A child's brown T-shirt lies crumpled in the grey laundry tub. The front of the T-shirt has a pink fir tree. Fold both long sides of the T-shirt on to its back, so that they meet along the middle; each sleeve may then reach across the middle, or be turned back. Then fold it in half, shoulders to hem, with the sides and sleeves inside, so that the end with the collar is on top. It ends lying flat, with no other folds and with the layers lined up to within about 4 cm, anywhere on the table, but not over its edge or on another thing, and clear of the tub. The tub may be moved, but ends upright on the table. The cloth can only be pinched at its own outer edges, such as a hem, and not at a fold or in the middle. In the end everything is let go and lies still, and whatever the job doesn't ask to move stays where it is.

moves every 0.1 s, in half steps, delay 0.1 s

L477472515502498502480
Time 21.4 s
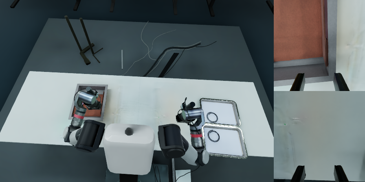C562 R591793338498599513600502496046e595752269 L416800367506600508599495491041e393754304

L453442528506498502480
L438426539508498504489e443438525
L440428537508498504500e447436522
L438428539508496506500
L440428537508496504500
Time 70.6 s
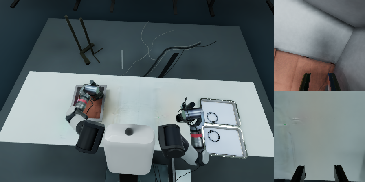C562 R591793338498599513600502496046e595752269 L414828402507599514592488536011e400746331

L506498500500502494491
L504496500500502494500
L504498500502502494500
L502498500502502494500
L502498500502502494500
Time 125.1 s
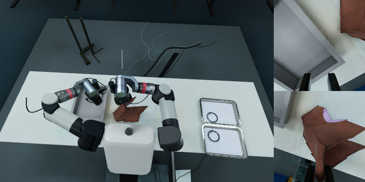C562 R478755359500600500593500537012e540709355 L421786373500600500573500432025e380695329

hold
hold
hold
hold
hold
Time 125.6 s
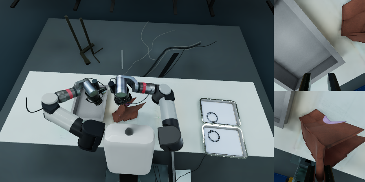C562 R478755359500600500593500537012e540709355 L421786373500600500573500432025e380695329

hold
hold
hold
hold
hold
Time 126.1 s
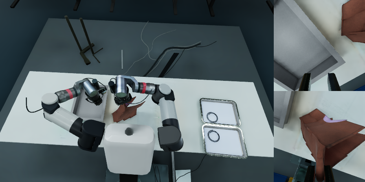C562 R478755359500600500593500537012e540709355 L421786373500600500573500432025e380695329

hold
hold
hold
hold
hold
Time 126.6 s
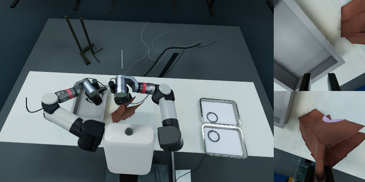C562 R478755359500600500593500537012e540709355 L421786373500600500573500432025e380695329

hold
hold
hold
hold
hold
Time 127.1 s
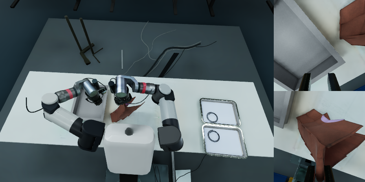C562 R478755359500600500593500537012e540710355 L421786373500600500573500432025e380695329

hold
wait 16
R510518510502504500490e512508501
R537564530506514498490e540528500
R582628546512526491490e574552497
R628680542511530485490e603572485
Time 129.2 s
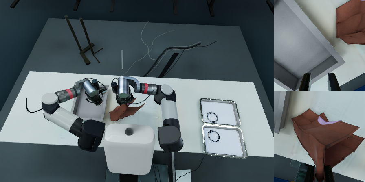C562 R486768365502600505596497528012e549715353 L421786373500600500573500432025e380695329

R665710511509528482490e623580466
R687718464503522482490e632578448
R686702412495512484490e627566434
R669666378489506488490e611550429
R630620374488502493490e585534436
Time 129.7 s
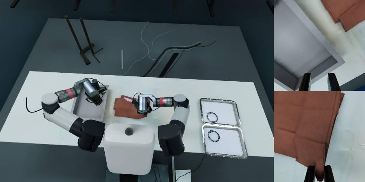C562 R532820351516599506598483511012e577731343 L421786373500600500573500432025e380695329

R580568408490500494490e552518458
R530524457494500498490e519506483
R504504490
hold
hold
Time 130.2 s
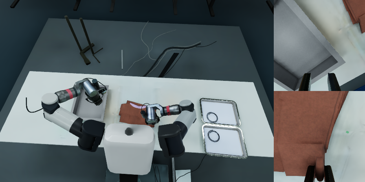C562 R539826343517598502598482512012e585734337 L421786373500600500573500432025e380695329

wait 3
R500498498500500500515
R500496498500500500515
R502488500500500500511
R502480500
R500446502
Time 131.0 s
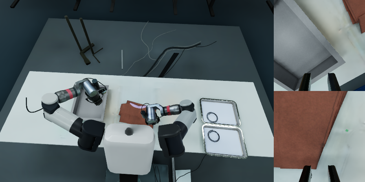C562 R539824342517598502598482512025e586732337 L421786373500600500573500432025e380695329

R500418502
R498444508
R498482506
hold
hold
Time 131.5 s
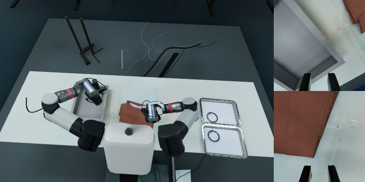C562 R539814343517598502598483512025e589726338 L421786373500600500573500432025e380695329

R510500504500506498500e504498498
R539500514498526492500e514490493
R575498529495552486500e526480489
R606492537493574482500e537472480
R622482539493588480500e543466476
R628470536493600482500e547460472
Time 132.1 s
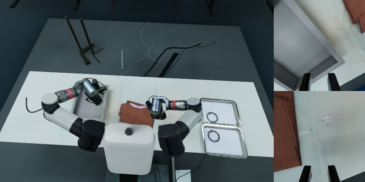C562 R562811350526595482585469456025e596720334 L421786373500600500573500432025e380695329

R622460533495606486500e547456468
R612452531500604490500e543456466
R595448528502596494500e537460466
R577450525502582496500e531464471
R557458521502562500500e521472477
